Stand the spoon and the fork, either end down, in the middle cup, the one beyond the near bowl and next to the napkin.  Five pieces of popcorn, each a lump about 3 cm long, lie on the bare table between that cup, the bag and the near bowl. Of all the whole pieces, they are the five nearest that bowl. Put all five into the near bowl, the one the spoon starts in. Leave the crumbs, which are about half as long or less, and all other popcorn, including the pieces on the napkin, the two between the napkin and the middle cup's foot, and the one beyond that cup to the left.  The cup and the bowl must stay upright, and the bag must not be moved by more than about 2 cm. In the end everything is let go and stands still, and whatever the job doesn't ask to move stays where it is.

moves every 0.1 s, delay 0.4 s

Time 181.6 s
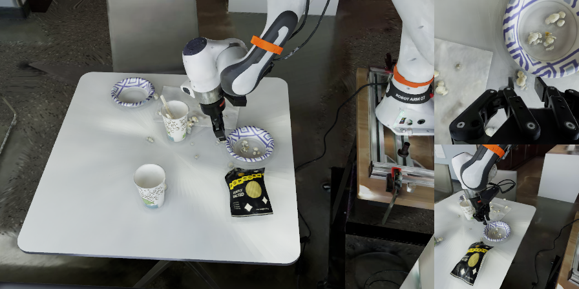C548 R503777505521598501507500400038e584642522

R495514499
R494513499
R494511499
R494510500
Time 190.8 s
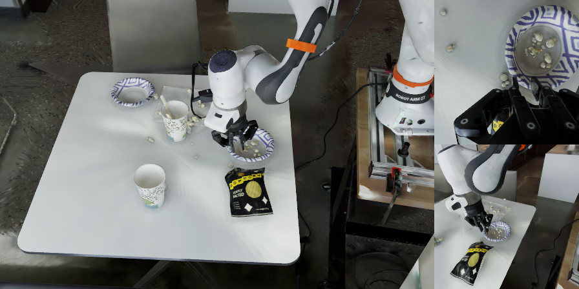C548 R512768481515599508595484528026e590635523

R492502493499487497500
R495500496499492498500
R497499498499494498500
R499498499499496498500
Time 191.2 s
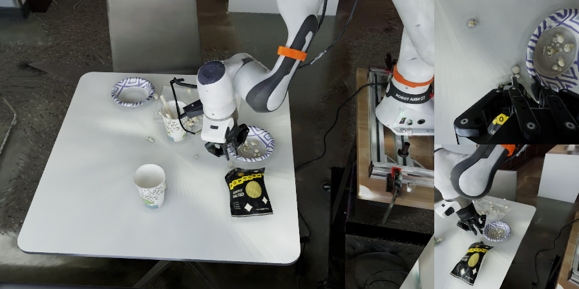C548 R508770476516598511586480548026e585641522

R500498499500496498500
R500498499500497498500
hold
hold
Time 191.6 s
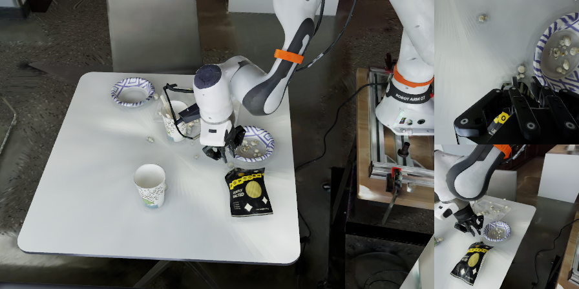C548 R507770475516598512583480551026e584642521

hold
hold
hold
hold
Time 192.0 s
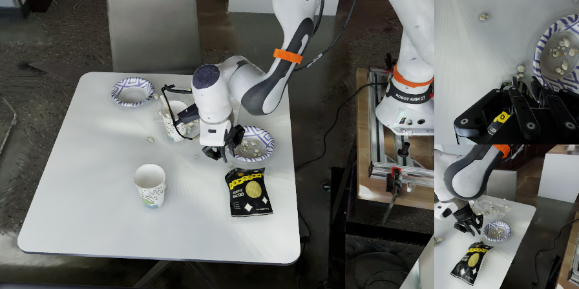C548 R507769475518598512582479554026e583643521

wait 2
R503509501
R504517502
R504517502
R503520503
R502520503
R501519504
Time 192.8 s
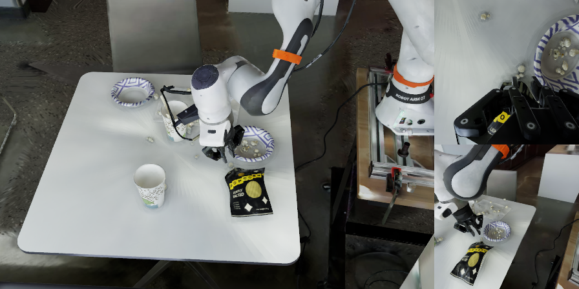C548 R507771475519598512581478554026e583644521

R501517504500501503500
R501515504500501503500
R501511503500501503500
R501510503500501503500
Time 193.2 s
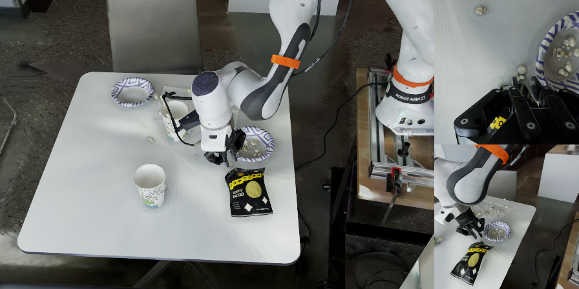C548 R509776475520597512581477554026e581646521

R501510503500501503500
R502510504501501503500
R502509504501501503500
R502507504501501503500
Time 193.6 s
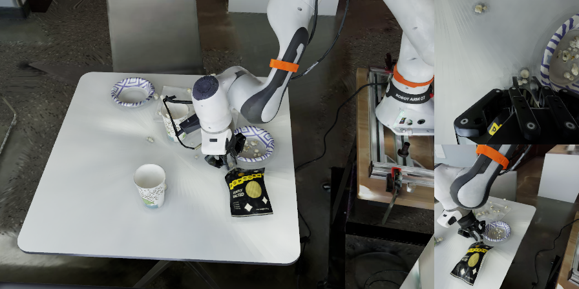C548 R509779476520597511580477555026e580647521

R501505503500501503500
R501504503500502503500
R501504503500502503500
R501504503501502503500
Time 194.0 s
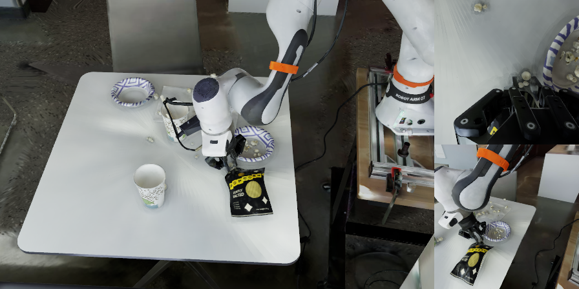C548 R509781476520597512580477555026e580648521

R502503503501502502500
R502500502
R502500503
R502500503
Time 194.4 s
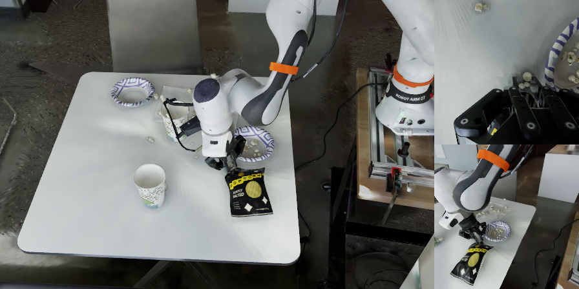C548 R509782476519598511581478555026e580648521

R502500503501500501474
R502500503501500500474
R502500502501500500478
R501499501500500500488
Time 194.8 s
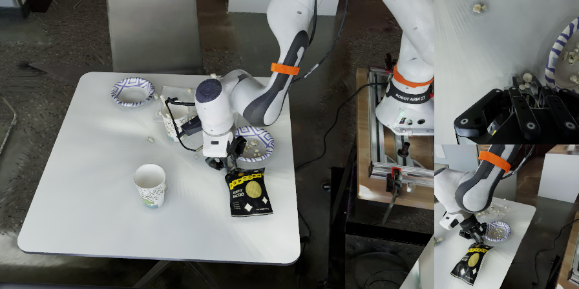C548 R509782476518598511582479554026e580648521

R501499500500500500488
R500499500500500500488
hold
hold
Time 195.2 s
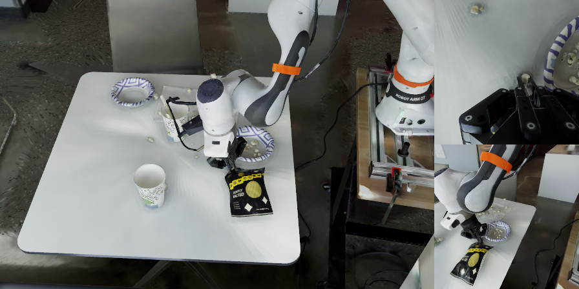C548 R509782477517598512582479553012e580647521

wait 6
R498491498
R497482497
R501463502498500502490
R506446506496500504490
R521451516494500506490
R533462525493499506490
R542477532493498507490
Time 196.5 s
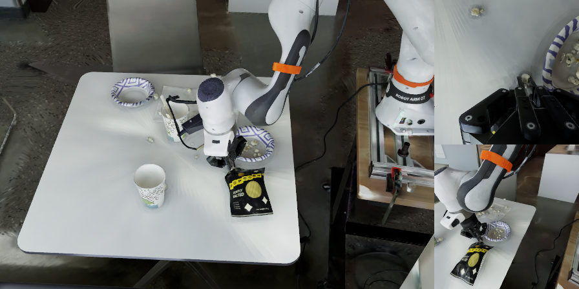C548 R508780477516598512582481554012e583644522

R543496532493498506490
R539507527493498506490
R533512520494498505490
R524509512495498503490
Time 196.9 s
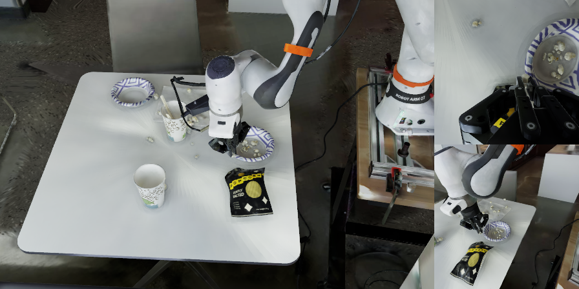C548 R512768482508599508584489553012e591635525

R514509507496497503490
R506509503497497503490
R501509502497497502490
R499509502498497502490
